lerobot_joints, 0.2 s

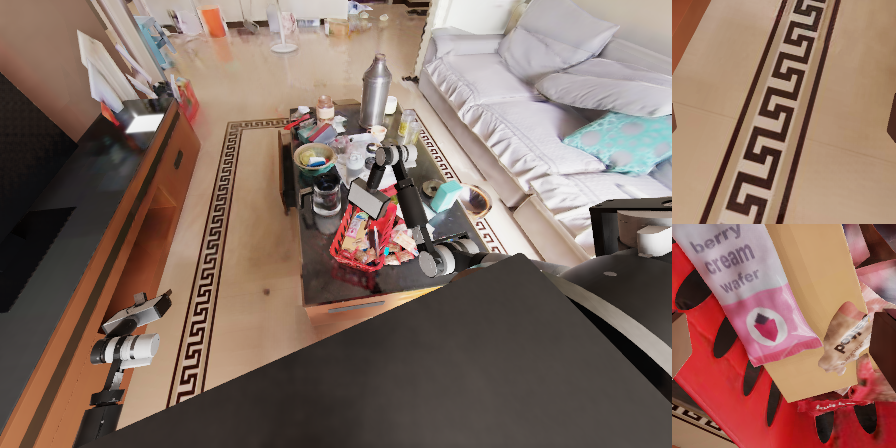R joints 131 -91 -85 -74 7 117 65, 577 -312 146, -4 18 -98, -91 -41 -4, 61. L joints -79 -89 103 -101 15 46 -20, 616 470 32, 72 1 -69, 3 -100 1, 74. Torso joints 406. Base. Head -23 54. Camera 133 -27 867, 53 -22 -82, -38 -93 1
{"right_j1.pos": 131.2, "right_j2.pos": -90.8, "right_j3.pos": -84.9, "right_j4.pos": -73.6, "right_j5.pos": 7.2, "right_j6.pos": 117.5, "right_j7.pos": 65.3, "right_grip.pos": 83, "left_j1.pos": -79.2, "left_j2.pos": -88.7, "left_j3.pos": 103.0, "left_j4.pos": -101.2, "left_j5.pos": 15.4, "left_j6.pos": 45.8, "left_j7.pos": -20.4, "left_grip.pos": 100, "t1.pos": 406.0, "forward.pos": 0.0, "left.pos": 0.0, "turn_left.pos": 0.0, "pan.pos": -22.8, "tilt.pos": 54.3}

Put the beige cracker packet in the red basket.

{"right_j1.pos": 125.2, "right_j2.pos": -91.2, "right_j3.pos": -82.3, "right_j4.pos": -85.0, "right_j5.pos": 3.6, "right_j6.pos": 117.9, "right_j7.pos": 75.7, "right_grip.pos": 82, "left_j1.pos": -79.2, "left_j2.pos": -88.7, "left_j3.pos": 103.0, "left_j4.pos": -101.2, "left_j5.pos": 15.4, "left_j6.pos": 45.8, "left_j7.pos": -20.4, "left_grip.pos": 100, "t1.pos": 406.0, "forward.pos": -0.1, "left.pos": 0.0, "turn_left.pos": 0.0, "pan.pos": -22.8, "tilt.pos": 54.3}
